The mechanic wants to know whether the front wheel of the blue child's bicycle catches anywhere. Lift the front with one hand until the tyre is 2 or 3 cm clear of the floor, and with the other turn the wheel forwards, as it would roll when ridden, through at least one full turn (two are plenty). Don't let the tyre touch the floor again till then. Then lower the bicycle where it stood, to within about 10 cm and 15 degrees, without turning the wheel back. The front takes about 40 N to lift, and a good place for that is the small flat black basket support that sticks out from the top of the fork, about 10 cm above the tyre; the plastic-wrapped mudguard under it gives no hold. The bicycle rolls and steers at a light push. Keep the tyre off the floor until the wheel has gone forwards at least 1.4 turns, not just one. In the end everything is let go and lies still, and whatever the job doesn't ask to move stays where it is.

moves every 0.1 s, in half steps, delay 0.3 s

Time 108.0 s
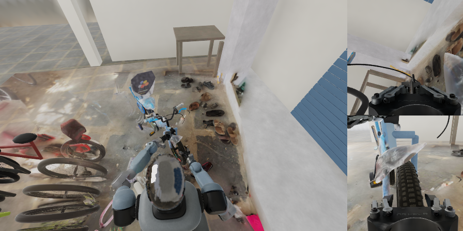C548 R513821431461534585591504541064e580771287 L499782457567517573513593466008e407758321

R525538452494496497500 L513454508507502493493
R532548435493500495500 L513454508507502493493
R523536449494500497500 L512452510507500493493
R518540458494500497507 L512452510507500493493
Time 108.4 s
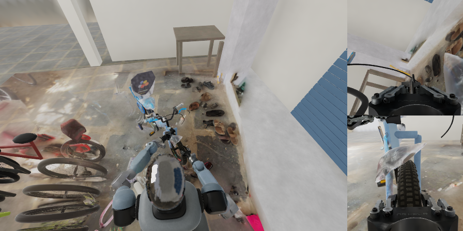C548 R514822430453534581588506548048e583769288 L499782457566518573513593465008e407758321

R518548458 L512452510507500493493
R521562451494498497500 L512454510507502493493
R518556458492498497500 L511454508507502493493
R512558468492500497500e490504486 L510452510507502493493
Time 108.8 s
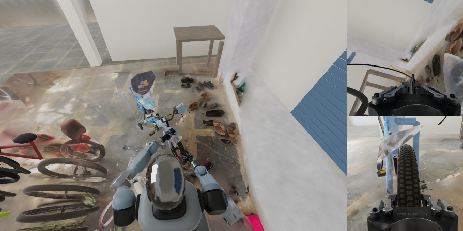C548 R519829421454537581588506547048e586768282 L499782457566518573513593465008e407758321

R509562471494500497500e481508491 L510452510507500493493
R512578468492500497500 L512452510507500493493
R509562471494500497500 L515450509507502493493
R505560481494500497500 L515448507508502491493
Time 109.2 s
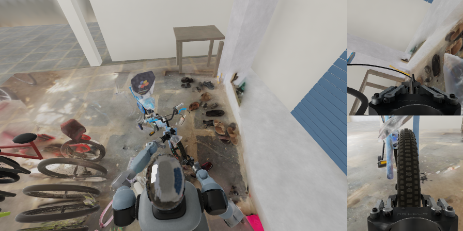C548 R522839415454540579588506548047e586768279 L499783457566518573513593465008e407758321

R500566488494500497500 L515448507508502491493
R500578488492498497500 L515448507510502492493
R499556494 L517448507510502492493
R496556501496500497500 L517448507507502493493
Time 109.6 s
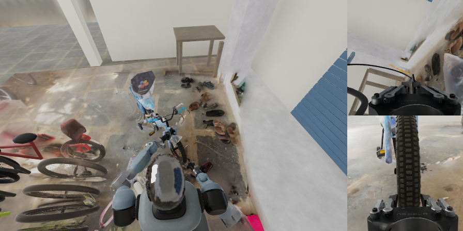C548 R524852410455544578588506548046e583769279 L498783457566518573513593465008e407758321

R491566506497500495500 L517450505507504493493
R490574508494500497500 L517448505507504493493
R492552509 L517448505508504491493
R489548516496500497500 L517448505508504491493
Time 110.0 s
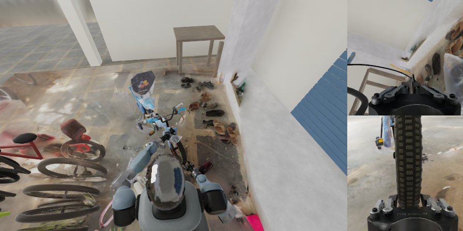C548 R523865409455548576588506548046e578771284 L498783457566518573513593465008e407758321

R483556525496500497500 L517448507509502494493
R478562533494500497500 L517446507509502494493
R483540527 L517446507510502492493
R493514517500500498514 L517446507508502491493
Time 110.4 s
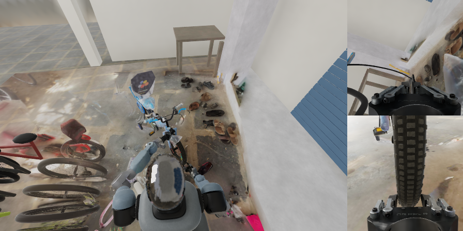C548 R521878411456551574588506548046e571774293 L498783457566518573513593465008e407758321

R498498510502500500511 L517448505508504491493
R507470493504500501530 L519448505507504493493
R514446478504500503524 L517448505507502493493
R521432471506500503517 L515448507507502493493
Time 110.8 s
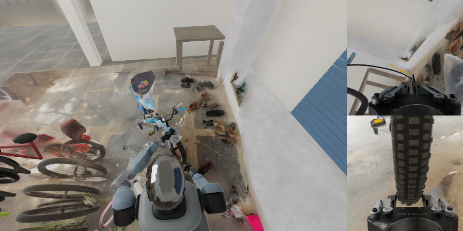C548 R519884415457553573588506547053e565775301 L498783457566518573514593465008e407758321

R511446484506500501505e549488456 L517448507509502494493
R504444491506500503500e543488465 L517448507509502494493
R500432490506498503500 L517448507507502493493
R506424489508498503500 L517448507508502491493
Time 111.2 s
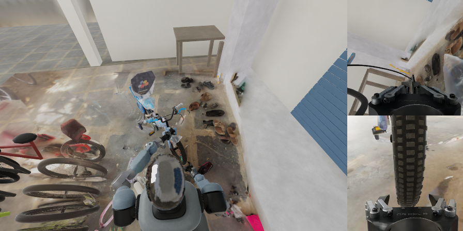C548 R522875412457551574588506547080e572773292 L498783457566518573513593465008e407758321

R505444495506500503500 L517448507508502491493
R502446502504500501500 L517448507508502491493
R497434506506500501500 L517448507508502491493
R500420512508500503500 L517448507507502493493
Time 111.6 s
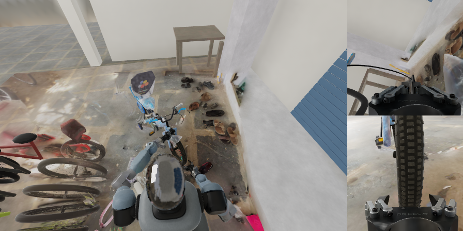C548 R523863410455547576588506548080e580771285 L498783457566518573513593465008e407758321

R499446506 L517448507507502493493
R496448513504500503500e502496486 L517448507508502491493
R493440519506500503500e500498488 L517448507508502491493
R489426528508500503500 L517448507510502492493
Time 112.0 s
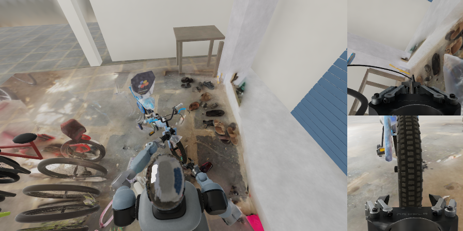C548 R523851412454544577588506548080e585769281 L498783457566518573513593465008e407758321

R491450519 L517448507509502494493
R491452525504502501500 L517450507507502493493
R485448536506502503500 L517450505508504491493
R479434547508500503500 L517450505508504491493
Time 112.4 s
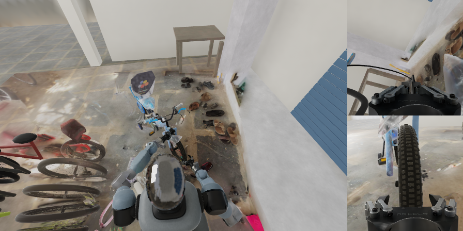C548 R521839415454541578587507548080e585768280 L498783457566518573513593465008e407758321

R486454534 L517450507507502493493
R481460537506500503484 L515448507507502493493
R475462546506500503484 L515448507507502493493
R469456558508500503488 L517448507507502493493
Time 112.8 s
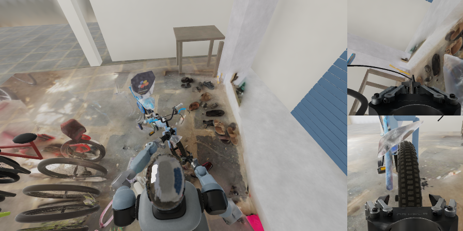C548 R518830422453538580587506548080e585769283 L498783457566518573513593465008e407758321

R481470539e475510524 L517448507507502493493
R492492513502500500477e485506505 L515448507507502493493
R502504500500502500477 L515448507508502491493
R515520474496500497487 L517448507508502491493
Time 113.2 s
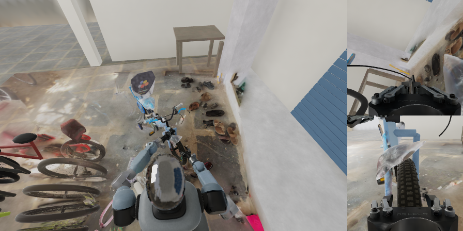C548 R514822431453534581587506548065e582770288 L498783457566518573513593465008e407758321

R525532452 L515448507509502494493
R532542437494500497500 L515448507509502494493
R521532453494500497500 L515448507508502491493
R517536460494500497500 L515448507508502491493
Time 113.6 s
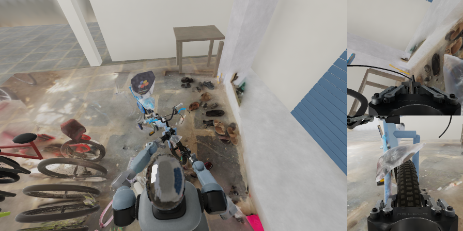C548 R515823430453534581587506548046e581770287 L498783457566518573513593465008e407758321

R515544460 L515448507508502491493
R521562451494500497500 L515448507509502494493
R515554460492498497500 L515448507509502494493
R510554467494498497500 L515448507508502491493
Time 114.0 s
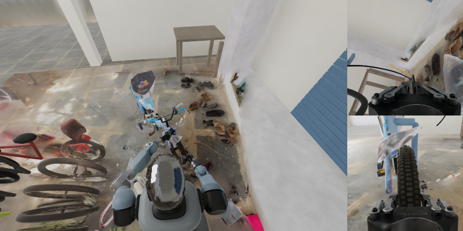C548 R519829421454537580588506548046e584769281 L498783457566518573513593465008e407758321

R509562471494498497500e485506491 L515448507508502491493
R510576465492500497500 L515448507508502491493
R507558473494500497500 L515448507509502494493
R504562480494500497500 L515448507509502494493
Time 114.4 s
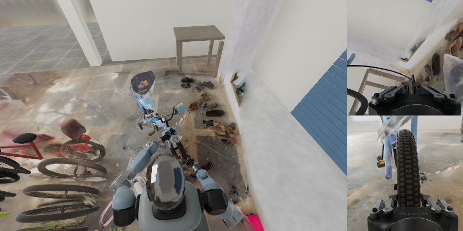C548 R522840415454541579588506548046e585768278 L498783457566518573513593465008e407758321

R499568486494500497500 L517448507508502491493
R499578486492500497500 L517448507508502491493
R498558489 L517448507508502491493
R492556499496498499500 L517448507510502492493
